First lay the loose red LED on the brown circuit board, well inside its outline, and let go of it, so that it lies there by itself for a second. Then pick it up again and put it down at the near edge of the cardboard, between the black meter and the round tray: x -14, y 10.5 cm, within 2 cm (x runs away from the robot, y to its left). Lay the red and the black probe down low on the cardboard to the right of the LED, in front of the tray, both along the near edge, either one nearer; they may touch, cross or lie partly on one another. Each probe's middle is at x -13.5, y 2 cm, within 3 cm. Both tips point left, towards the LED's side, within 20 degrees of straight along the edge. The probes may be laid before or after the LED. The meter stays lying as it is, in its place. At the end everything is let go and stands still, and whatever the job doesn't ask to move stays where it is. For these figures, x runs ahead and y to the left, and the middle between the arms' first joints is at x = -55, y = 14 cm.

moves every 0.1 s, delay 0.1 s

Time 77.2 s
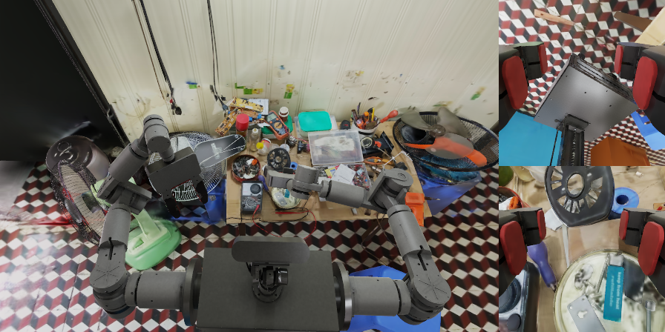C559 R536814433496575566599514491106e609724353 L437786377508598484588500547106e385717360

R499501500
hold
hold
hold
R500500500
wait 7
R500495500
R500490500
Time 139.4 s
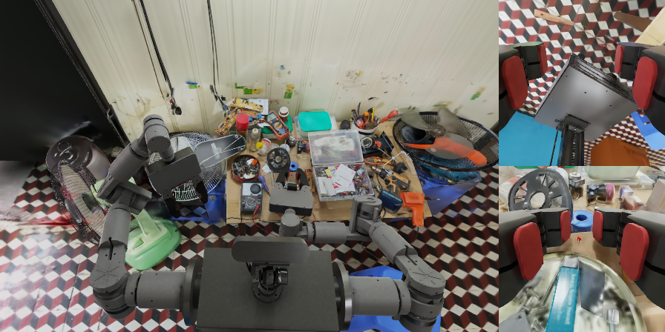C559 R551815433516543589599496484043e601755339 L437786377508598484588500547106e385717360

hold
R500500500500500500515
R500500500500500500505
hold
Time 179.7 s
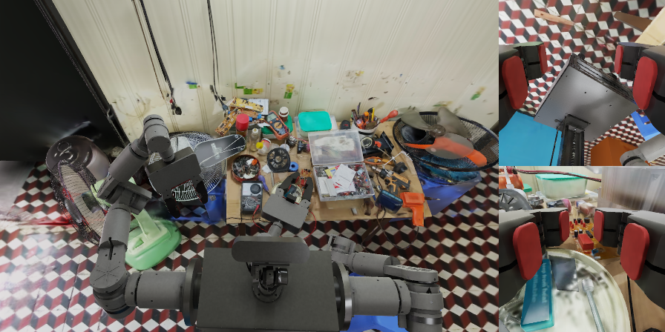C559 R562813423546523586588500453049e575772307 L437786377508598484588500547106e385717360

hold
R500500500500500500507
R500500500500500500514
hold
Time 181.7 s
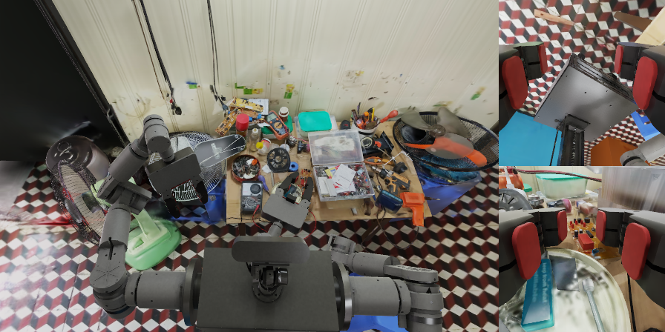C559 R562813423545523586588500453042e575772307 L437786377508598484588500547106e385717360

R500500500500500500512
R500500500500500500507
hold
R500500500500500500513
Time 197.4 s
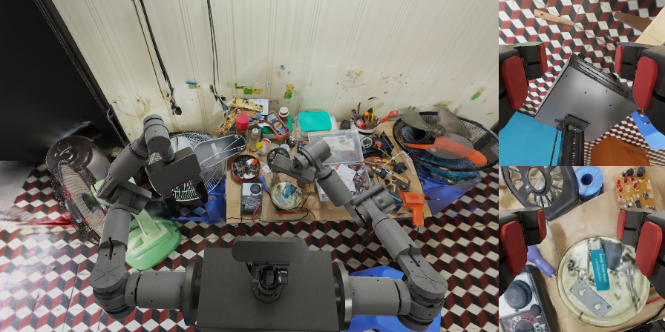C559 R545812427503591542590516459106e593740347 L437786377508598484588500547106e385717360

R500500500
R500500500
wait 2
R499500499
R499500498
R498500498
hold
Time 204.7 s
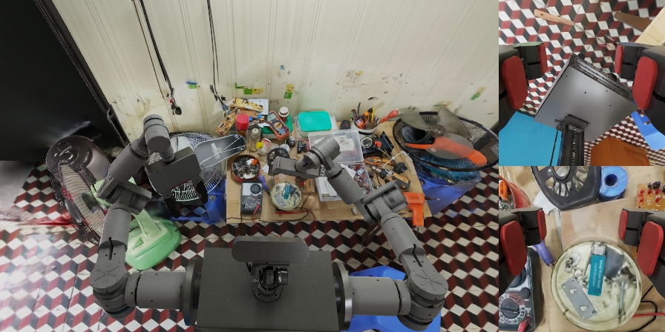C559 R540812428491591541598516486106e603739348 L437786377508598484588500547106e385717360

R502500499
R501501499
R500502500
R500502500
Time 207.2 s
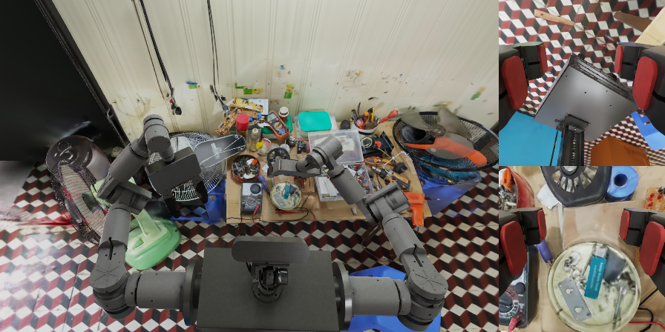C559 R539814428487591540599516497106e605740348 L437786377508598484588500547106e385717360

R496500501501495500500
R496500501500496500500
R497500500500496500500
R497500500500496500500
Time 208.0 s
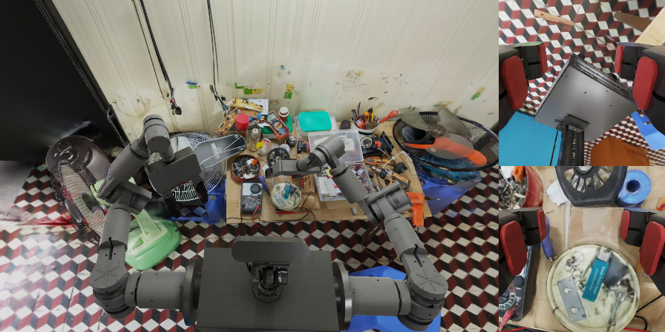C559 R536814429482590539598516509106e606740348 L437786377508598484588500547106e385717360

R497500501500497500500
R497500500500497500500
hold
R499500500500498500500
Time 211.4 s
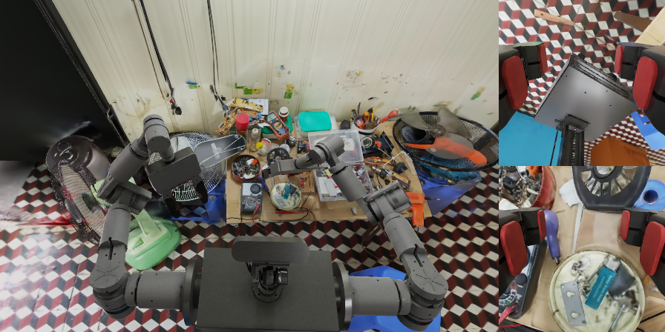C559 R531814430478590537597516520106e605739349 L437786377508598484588500547106e385717360

R498500500
hold
hold
hold
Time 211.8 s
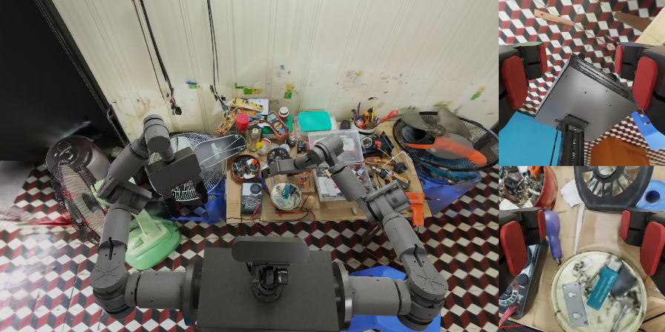C559 R530814430478590537597516520106e605739349 L437786377508598484588500547106e385717360

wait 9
R502495500
R503489499
R505490499503502499495
R507491501506504499495
R508494502510507498496
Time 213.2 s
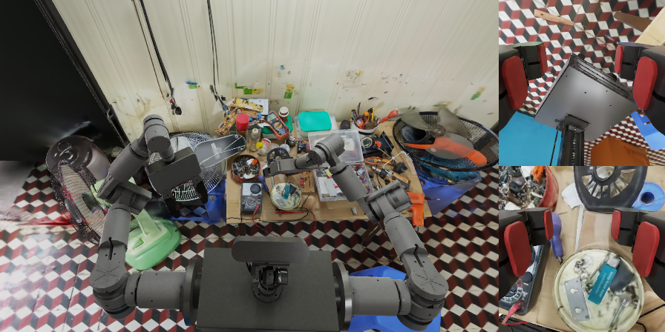C559 R531811429478590538597516519092e606738349 L437786377508598484588500547106e385717360

R510499502513510497492
R510500503515510497491
R509500503515510497500
R510500503514510497510
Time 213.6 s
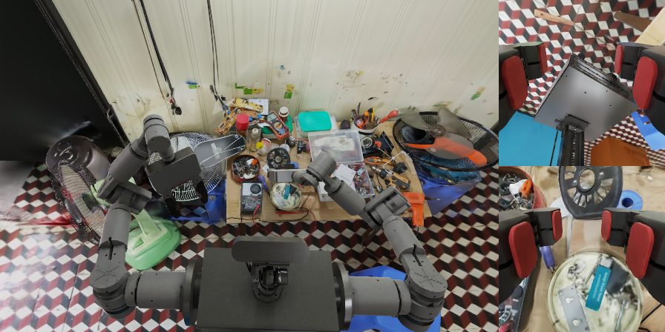C559 R535810430489581558599509506076e607746345 L437786377508598484588500547106e385717360

R508500503514510498488
R508500503515510498500
R508500503515511497496
R507501502511507497481
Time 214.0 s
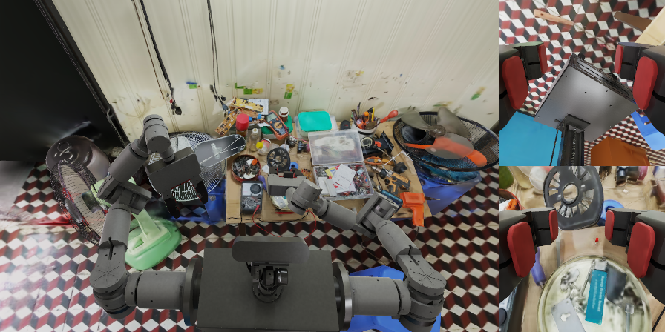C559 R539810431503567574600505492061e603753341 L437786377508598484588500547106e385717360

R505502501508503497509
R506503502506502497508
R505502502505502498500
R504501501505502498514
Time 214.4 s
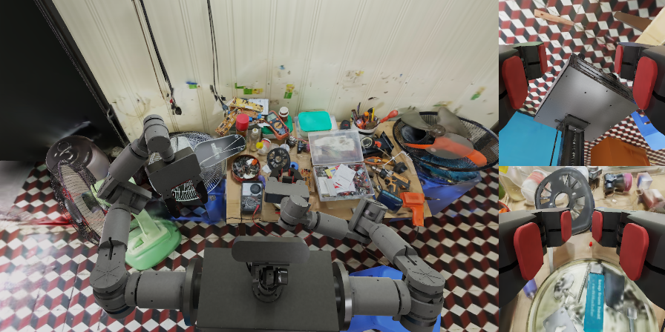C559 R542810432510558581599502487039e598757337 L437786377508598484588500547106e385717360

R503501501504502498507
R502502501503501498491
R502502501503500499505
R502503500503501499515
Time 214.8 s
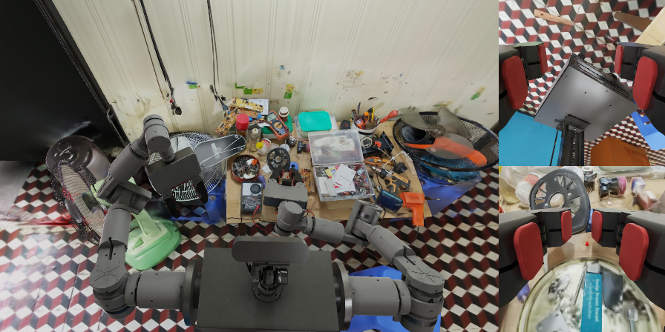C559 R543812432514553584599500484046e596759335 L437786377508598484588500547106e385717360

R502503500502501498500
R501502500502500498512
R501501501502500499513
R502502501502501499500
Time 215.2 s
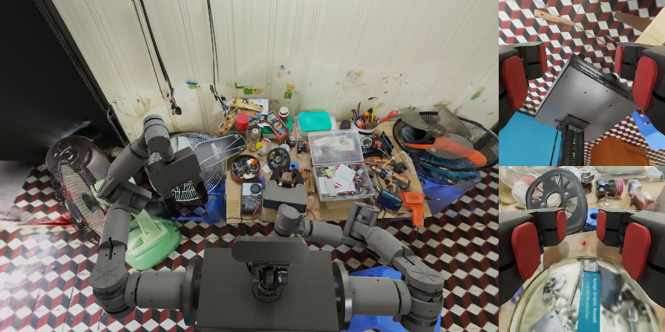C559 R544813432516550585598498483044e595760334 L437786377508598484588500547106e385717360

R501502501502501499513
R501502500502500499505
R501501500
R502501500502500499510
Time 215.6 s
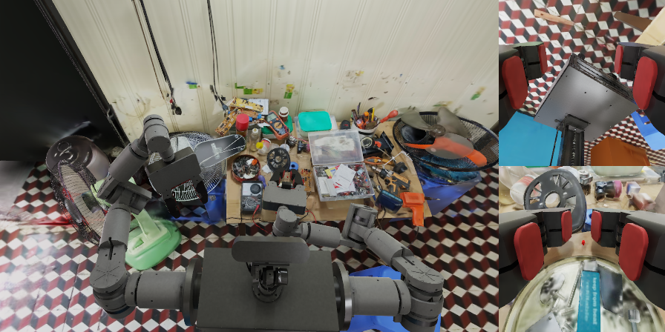C559 R544814432517547586598498482038e594761333 L437786377508598484588500547106e385717360

R501501500502501499517e497506493
R501502500502501499500
R501502501502500499509
R502502501502500498510
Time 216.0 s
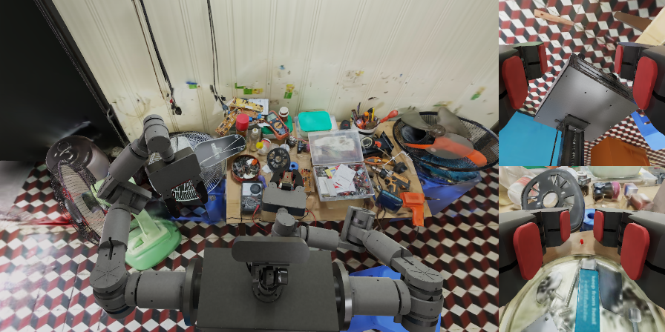C559 R545814432518544588598497481048e593763331 L437786377508598484588500547106e385717360

hold
R500500500500500500511
R500500500500500500508
hold
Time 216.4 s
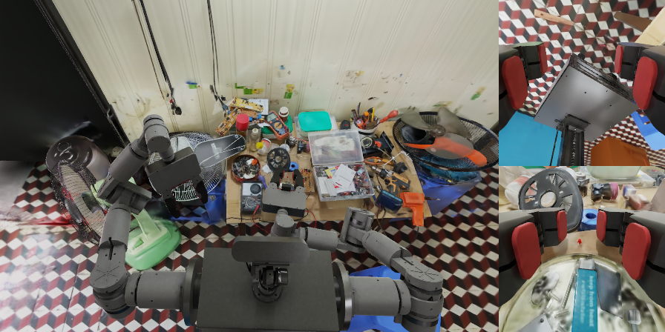C559 R546815432519543588598496481045e593763330 L437786377508598484588500547106e385717360

R500499500500500500511
R500500500500500500516
hold
R500500500500500500511
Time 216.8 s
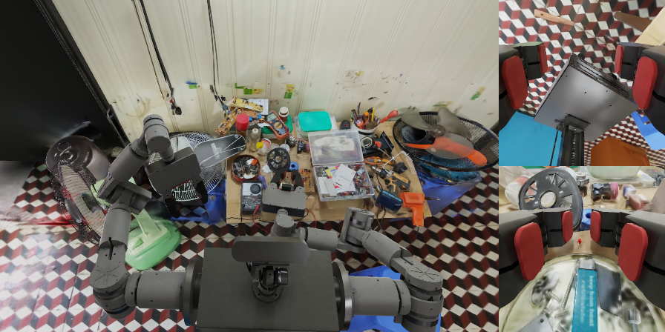C559 R546815432519543588598496481042e593763330 L437786377508598484588500547106e385717360

R500500500500500500512
hold
R500500500500500500515
hold
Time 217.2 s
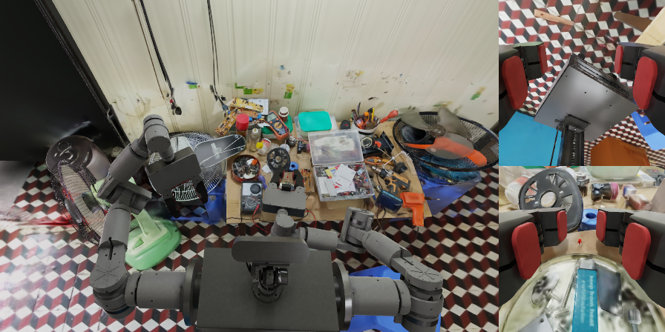C559 R546815432519543588598496481052e593763330 L437786377508598484588500547106e385717360

hold
R500500500500500500513
hold
hold
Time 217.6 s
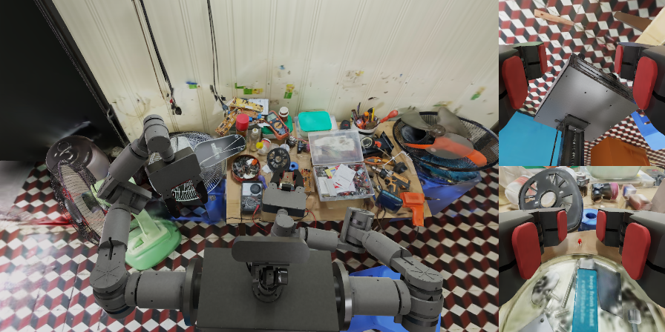C559 R546815432519543588598496481052e593763330 L437786377508598484588500547106e385717360

R500500500500500500516
R500500500500500500506
hold
R500500500500500500512
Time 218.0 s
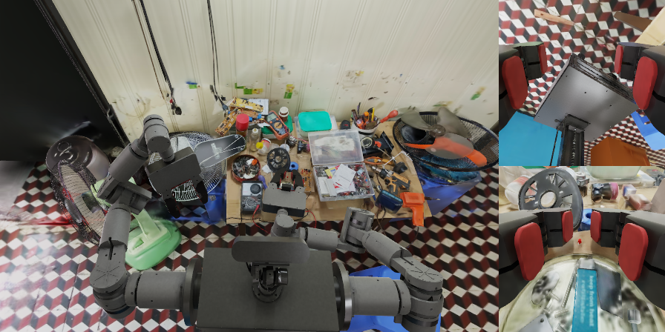C559 R546815432519543588598496481041e593763330 L437786377508598484588500547106e385717360

R500500500500500500513
hold
R500500500500500500508
R500500500500500500511
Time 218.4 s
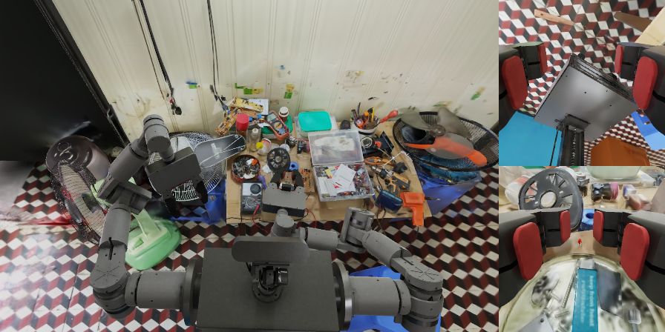C559 R546815432519543588598496481048e593763330 L437786377508598484588500547106e385717360

hold
R500500500500500500508
R500499500500500500512
hold
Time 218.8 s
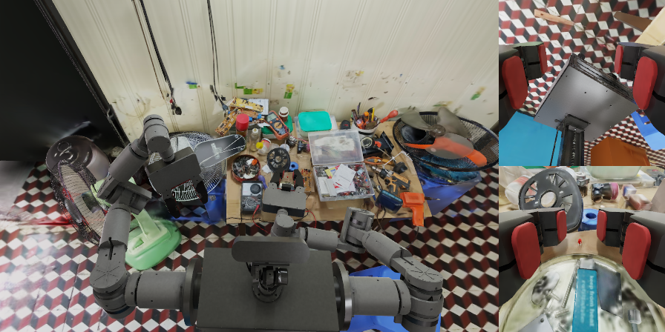C559 R546815432519543588598496481049e593763330 L437786377508598484588500547106e385717360

R500500500500500500506
R500500500500500500514
hold
R500500500500500500507
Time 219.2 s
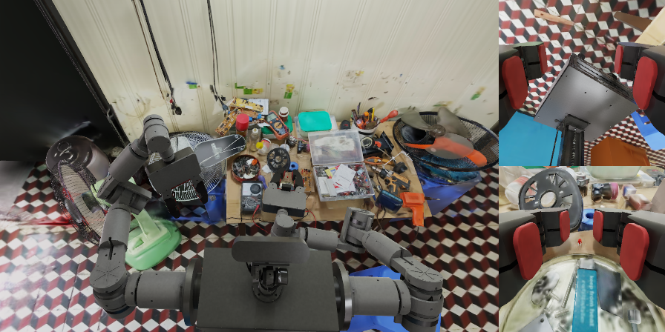C559 R546815432519543588598496481044e593763330 L437786377508598484588500547106e385717360

R500500501500500500518
hold
R500500500500500500507
R500500499500500500511
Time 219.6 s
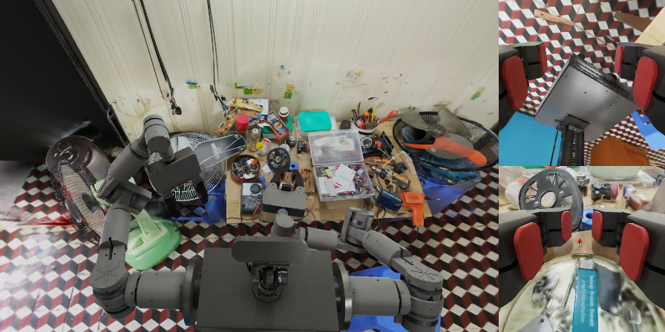C559 R546815432519543588598496481046e593763330 L437786377508598484588500547106e385717360

hold
R500500500500500500509
R500500500500500500517
hold
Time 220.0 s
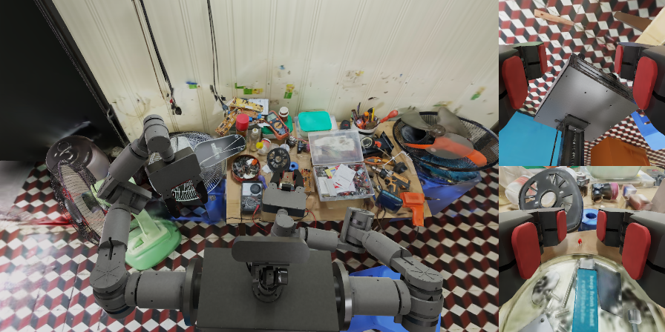C559 R546815432519543588598496481045e593763330 L437786377508598484588500547106e385717360

R500500500500500500511
R500500500500500500509
hold
R500500500500500500511
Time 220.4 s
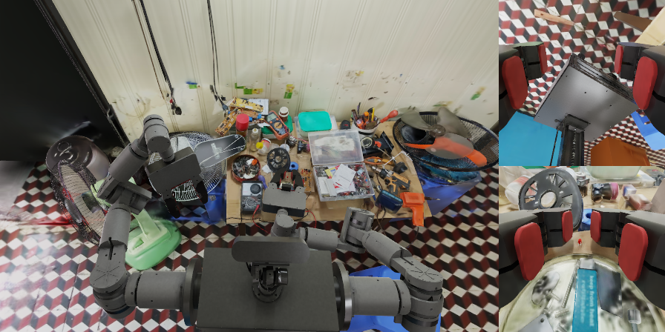C559 R546815432519543588598496481036e593763330 L437786377508598484588500547106e385717360

R500500500500500500508
hold
R500500500500500500510
R500500500500500500509
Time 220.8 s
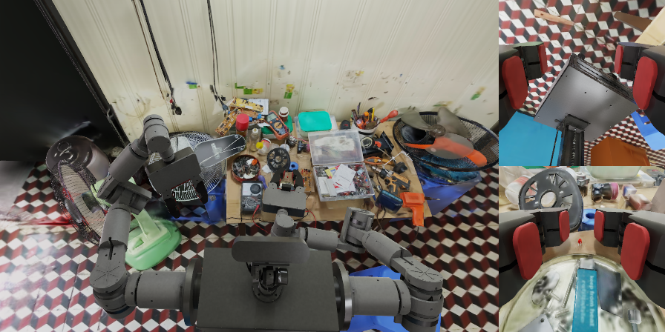C559 R546815432519543588598496481049e593763330 L437786377508598484588500547106e385717360

hold
R500500500500500500511
R500500501500500500514
hold
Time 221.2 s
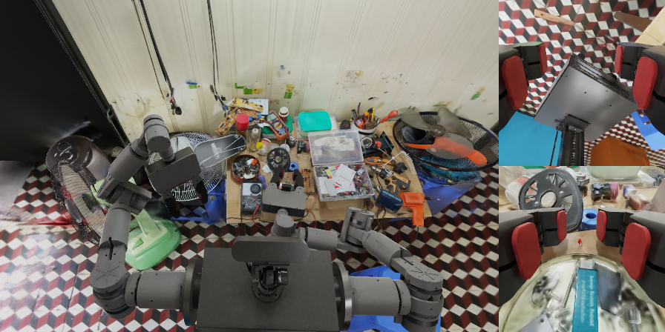C559 R546815432519543588598496481053e593763330 L437786377508598484588500547106e385717360

R500500500500500500510
R500500500500500500509
hold
R500500500500500500510
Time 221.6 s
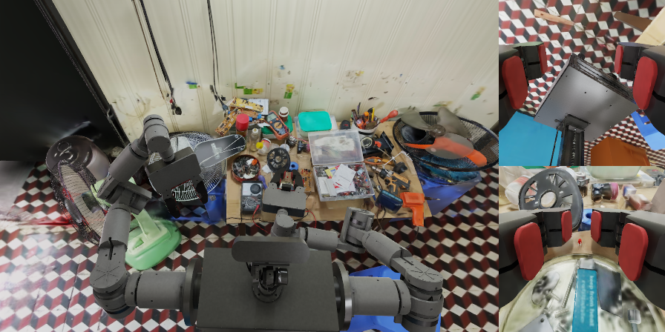C559 R546815432519543588598496481040e593763330 L437786377508598484588500547106e385717360

R500500500500500500515
hold
R500500500500500500508
R500500500500500500511
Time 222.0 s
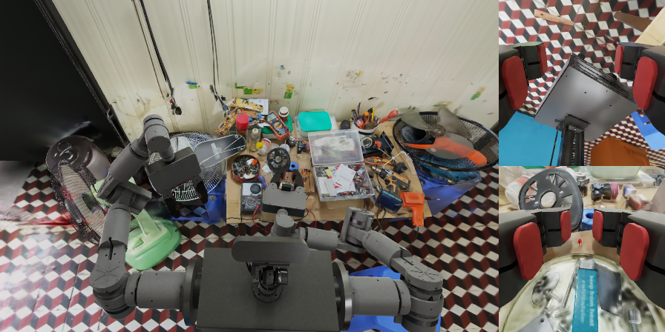C559 R546815432519543588598496481041e593763330 L437786377508598484588500547106e385717360

hold
R500500500500500500509
R500500500500500500512
hold
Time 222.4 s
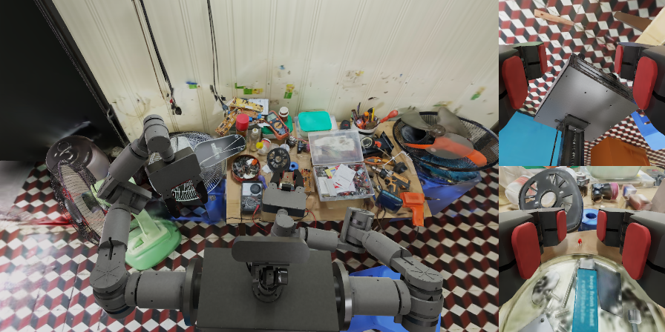C559 R546815432519543588598496481048e593763330 L437786377508598484588500547106e385717360

R500500500500500500506
R500500500500500500512
hold
R500500500500500500505
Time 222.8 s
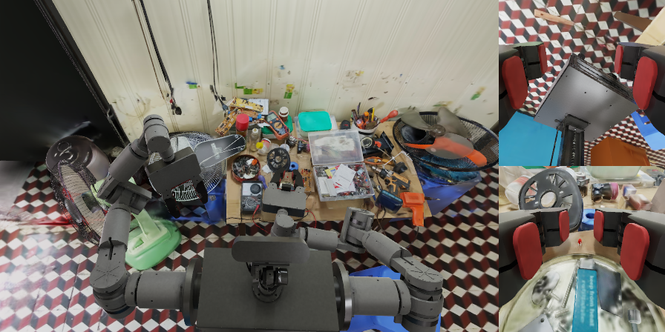C559 R546815432519543588598496481040e593763330 L437786377508598484588500547106e385717360

R499501500500500500517
R499502500
R498502500
R498502500500500500510
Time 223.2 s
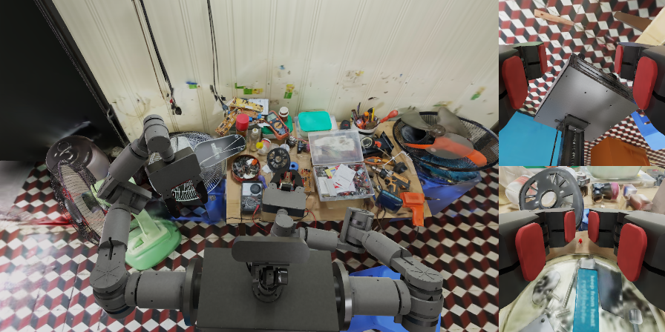C559 R546815432519543588598496481041e593763330 L437786377508598484588500547106e385717360

R498502500
hold
R500501500500500500515
R500502500
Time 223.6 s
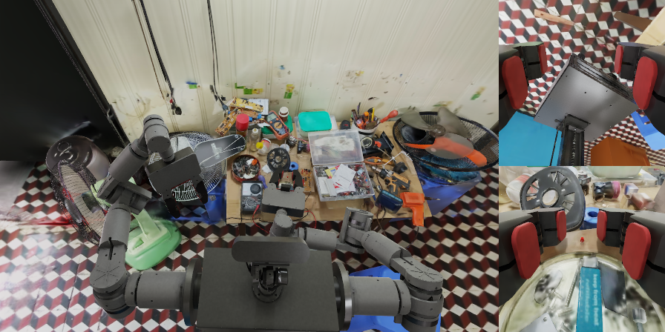C559 R545816432519543588598496481052e592764330 L437786377508598484588500547106e385717360

R500502500e500505495
R500502500500500500510e500505494
R500503500
R500502500
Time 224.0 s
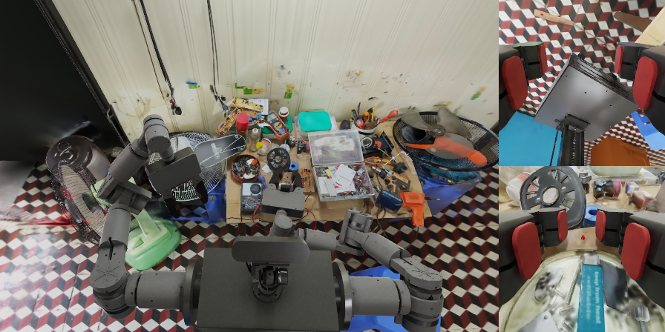C559 R544817432519543588598496481040e592765328 L437786377508598484588500547106e385717360

R500502500500500500514
R500502500
R500502500
R500502500500500500514
